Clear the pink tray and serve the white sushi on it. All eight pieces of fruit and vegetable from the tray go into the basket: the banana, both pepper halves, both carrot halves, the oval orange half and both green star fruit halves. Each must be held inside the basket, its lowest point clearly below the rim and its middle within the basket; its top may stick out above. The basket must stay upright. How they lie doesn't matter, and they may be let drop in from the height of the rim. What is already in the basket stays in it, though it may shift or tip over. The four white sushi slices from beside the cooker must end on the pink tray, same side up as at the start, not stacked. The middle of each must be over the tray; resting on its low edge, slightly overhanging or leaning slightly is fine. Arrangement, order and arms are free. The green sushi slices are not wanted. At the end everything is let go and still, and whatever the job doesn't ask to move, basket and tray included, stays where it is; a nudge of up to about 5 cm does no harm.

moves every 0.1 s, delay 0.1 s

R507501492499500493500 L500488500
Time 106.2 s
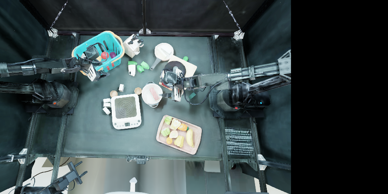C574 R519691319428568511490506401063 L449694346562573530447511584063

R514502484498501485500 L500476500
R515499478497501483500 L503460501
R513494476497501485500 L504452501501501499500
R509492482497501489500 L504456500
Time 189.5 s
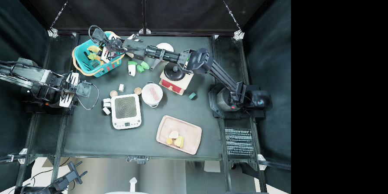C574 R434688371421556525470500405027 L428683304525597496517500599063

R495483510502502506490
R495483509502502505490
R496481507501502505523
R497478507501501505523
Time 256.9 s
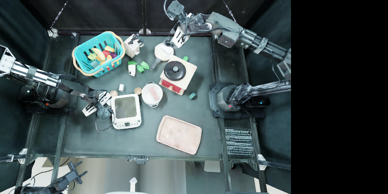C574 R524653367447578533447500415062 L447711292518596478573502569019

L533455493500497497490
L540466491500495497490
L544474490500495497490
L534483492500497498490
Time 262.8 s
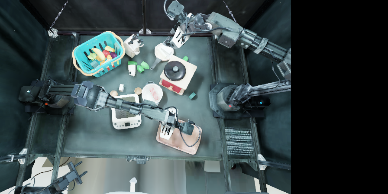C574 R524653367447578533447500415062 L536714272527596490533501594033

hold
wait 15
L496487501500499500500
L491473503
L479469507500497500500
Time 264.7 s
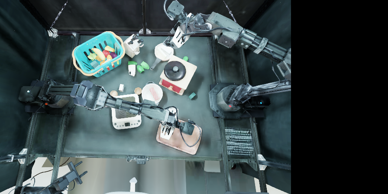C574 R524653367447578533447500415062 L536711272528595490533500594033

L468477512500496500500
L465485513501496500500
L462492515501495500500
L459498515501495501500
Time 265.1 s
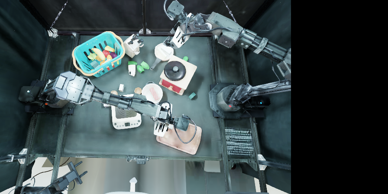C574 R524653367447578533447500415062 L527700276531595491529500596033

L457500515500495501500
L457503515500495501500
L456506516501495501500
L456509516501495501500
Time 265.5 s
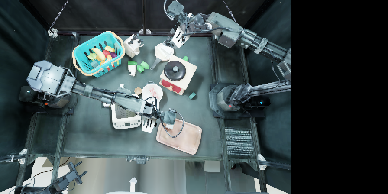C574 R524653367447578533447500415062 L513696280533594492523500597033

L455511516501495501511
L455512516501494502511
L455514517501494502506
L455514517501494502508
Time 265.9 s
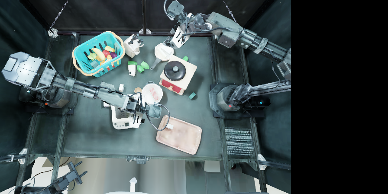C574 R524653367447578533447500415062 L500695285536593494516500599043

L454516517501494502507
L454517516501494502500
L454518516501495502508
L454519517502495503508
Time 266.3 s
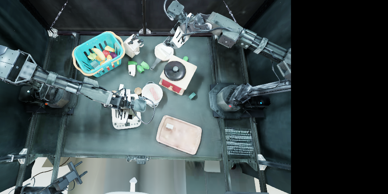C574 R524653367447578533447500415062 L486694290539592496508501600052

L454519517502495503505
L453520517502495503500
L453520516501495504500
L453520516501496504500
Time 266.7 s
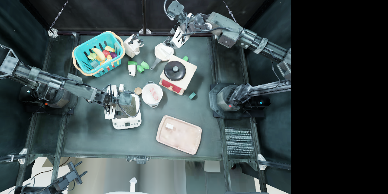C574 R524653367447578533447500415062 L472695295541591499501501600058

L453520516502496504500
L455520516502496504500
L460520515502497505500
L466520512502498505500
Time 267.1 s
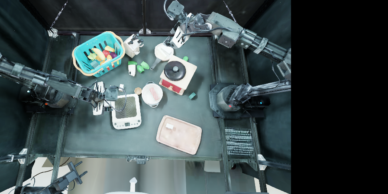C574 R524653367447578533447500415062 L459695300543590501495502600058

L471520510502498506500
L474519509502498506500
L477519508502498507500
L480519507502499506500
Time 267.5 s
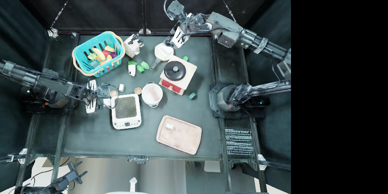C574 R524653367447578533447500415062 L452695302544590501493502600058

L482519506502499507500
L482519507502499507500
L483519507502499507500
L483519507502499507500
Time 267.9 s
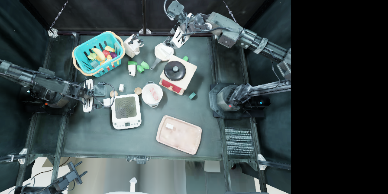C574 R524653367447578533447500415062 L448696303544590501492502600058

L484519506502499507500
L487519505502499507500
L489519504502499507500
L490519504502500507500
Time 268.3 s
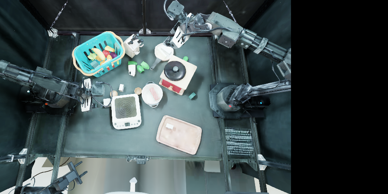C574 R524653367447578533447500415062 L446696303545590502491502600058

L491519504503500507500
L492517504502500507500
L491518504502500507500
L493514503502500506500
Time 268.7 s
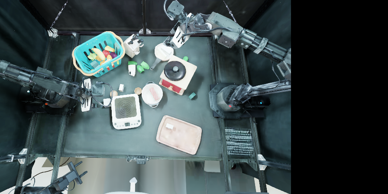C574 R524653367447578533447500415062 L445697304543590502491502600058

L496509502501500504500
L498505501
L498503501
hold
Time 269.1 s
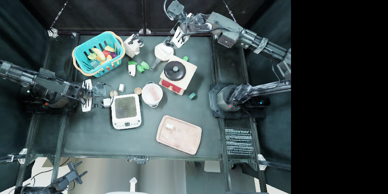C574 R524653367447578533447500415062 L444700304539592503491500600058

hold
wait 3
L499510500501495494500
L498520499502490487500
L503523497502495489500
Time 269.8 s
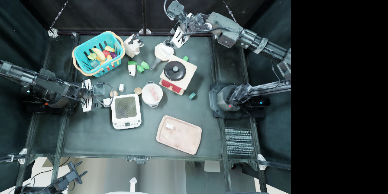C574 R524653367447578533447500415062 L443703305542590506484501599058

L507521497502502495500
L509518501501502499500
L507515502
L505509502
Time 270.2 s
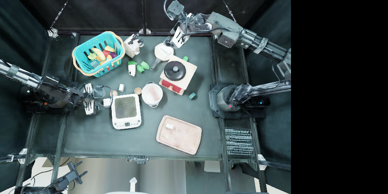C574 R524653367447578533447500415062 L446710305548587508482500598058

L504507502
L503507502
L504507501
L504508501
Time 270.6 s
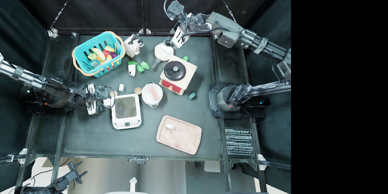C574 R524653367447578533447500415062 L447713305548587508483500598058

L504507501
L504507501
L503504501
hold
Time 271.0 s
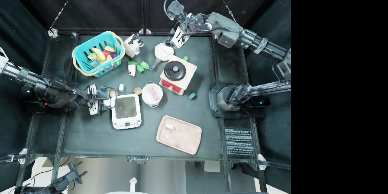C574 R524653367447578533447500415062 L448715305547588508483500598058

hold
hold
L501499500500500499460
L500499501500499499460
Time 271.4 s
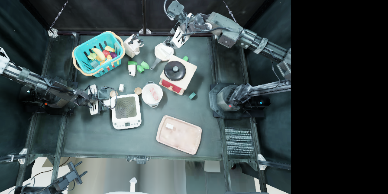C574 R524653367447578533447500415062 L448716305548588508483500599051

L500499500500500500460
L499499500500500500462
L500499500501500500462
L500499500500500499462
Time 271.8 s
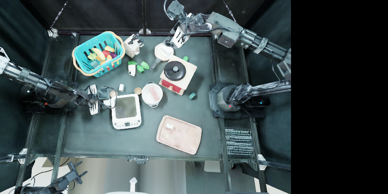C574 R524653367447578533447500415062 L449716305548588508482500598039

hold
hold
hold
hold
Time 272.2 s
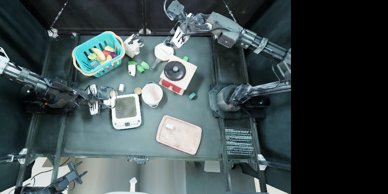C574 R524653367447578533447500415062 L449716305548587509482500598039

hold
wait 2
L500487500
L501473500
L510459496500500500490
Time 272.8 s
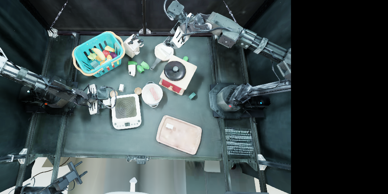C574 R524653367447578533447500415062 L448714306548587508484499599039

L521451491499501500490
L531460486498502499490
L537472483498503499490
L542479482499504499490
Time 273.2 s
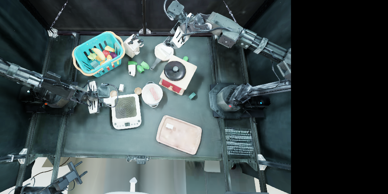C574 R524653367447578533447500415062 L454701304548588508485499599039

L533486486499504499490
L533489486499504499490
L538490485499505499490
L543490483500506499490
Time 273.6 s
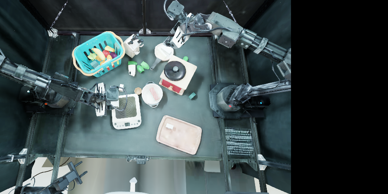C574 R524653367447578533447500415062 L464697299548588505490500600039

L535492486500504499490
L535493487500504499490
L539493485500506499490
L544493483499507499490
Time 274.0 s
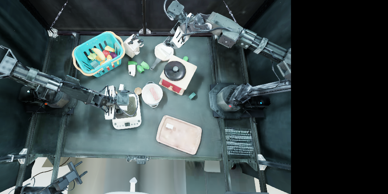C574 R524653367447578533447500415062 L476695295548588502496499600039

L536493487499505498490
L536493489499504498490
L539494487499505499490
L544493485499506499490
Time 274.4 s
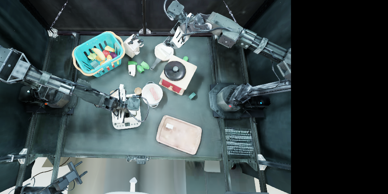C574 R524653367447578533447500415062 L487695290548588499504500600039

L536493489499504498490
L536493488499504498490
L540493487499505498490
L545494485499506498490
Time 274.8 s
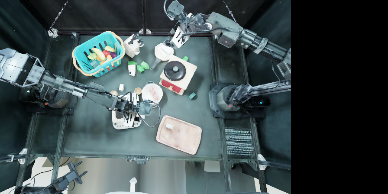C574 R524653367447578533447500415062 L498695285547588495510500599039

L536493489499504498490
L536492489499504497490
L540492487499505497490
L545493486499506497490
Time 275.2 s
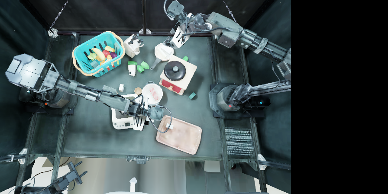C574 R524653367447578533447500415062 L510696281546588492516500599039

L536492490499504498490
L536491489499504497490
L540493487499505497490
L545493485499505497490
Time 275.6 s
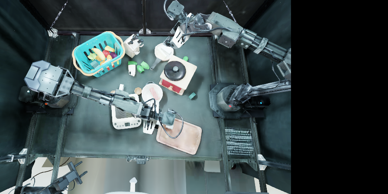C574 R524653367447578533447500415062 L521698277545589490523500597039

L535491489498504497490
L535493490498504497490
L539494488499504496490
L543496488499504497490
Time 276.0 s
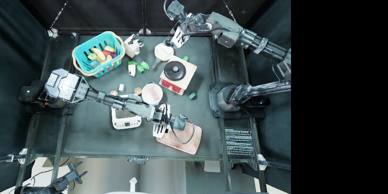C574 R524653367447578533447500415062 L532701272544589487528500596039

L531493491499503497490
L525498493498502497490
L524500493498502496490
L522502494499502496490
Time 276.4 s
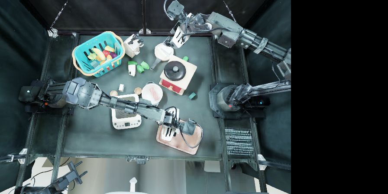C574 R524653367447578533447500415062 L541706269543589485531500595039

L516501497499502496490
L511499499499501496490
L509497500498501496490
L509494500498500495490
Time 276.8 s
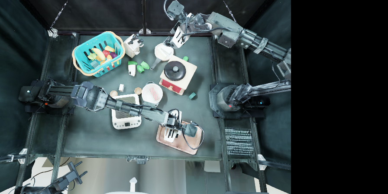C574 R524653367447578533447500415062 L544712268543589485533500594039

L507492501499500496490
L505494502499500497490
L504494502
L504497502
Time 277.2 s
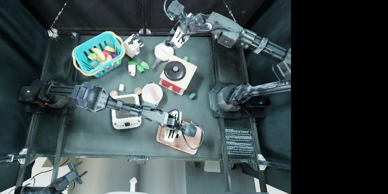C574 R524653367447578533447500415062 L545714268544588484533500594039

L505497502
L505497502
L504496503
L503495502
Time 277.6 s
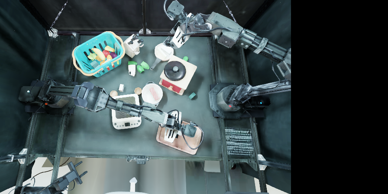C574 R524653367447578533447500415062 L546715267545588484533500594039

L502495502
L503495503
L502495502
L502495502
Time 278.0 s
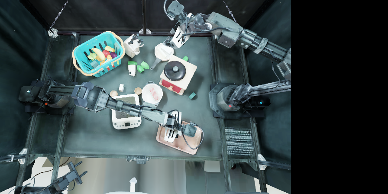C574 R524653367447578533447500415062 L546715267545588484533501594039

L502495502500500499516
L502495502500500499516
L502495502500500499514
L503492502
L503492502
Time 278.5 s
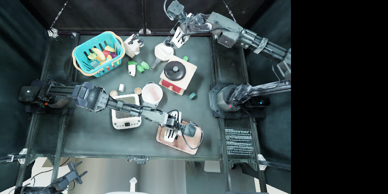C574 R524653367447578533447500415062 L546716268545588484533500594053

L503491501
L502492501
L502493499
L502493499
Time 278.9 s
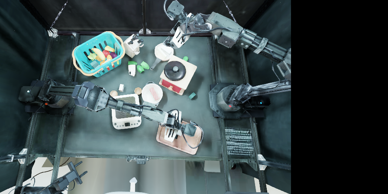C574 R524653367447578533447500415062 L546716268545588484533500594053

L502493499
L501494499
L502493499
L501494499
L501494499
L501494499
L501497499
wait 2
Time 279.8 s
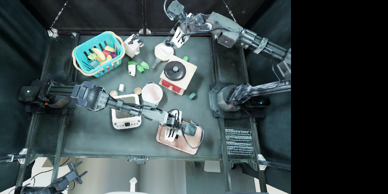C574 R524653367447578533447500415062 L546714268546587484533500594053

hold
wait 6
L497487502500499500500
L494473504500497501500
L485468512499492501500
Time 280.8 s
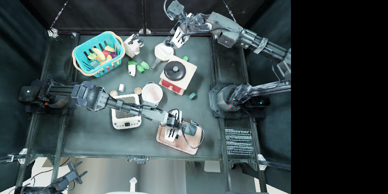C574 R524653367447578533447500415062 L546712268546587484532500595053

L476473520499487502500
L474482523500486502500
L471490527500485502500
L469496530500483503500
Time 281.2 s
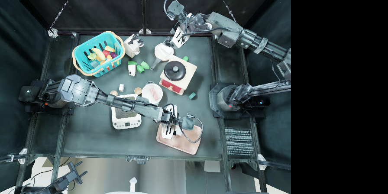C574 R524653367447578533447500415062 L539701273547587489518502598053

L474499525500486503500
L473501526500485503500
L469503529500483504500
L477504523500487503500
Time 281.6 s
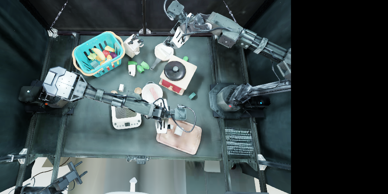C574 R524653367447578533447500415062 L530698280547588497499504600053

L476505524500486504500
L472507527500483504500
L467507531500479505500
L465508532500479505500
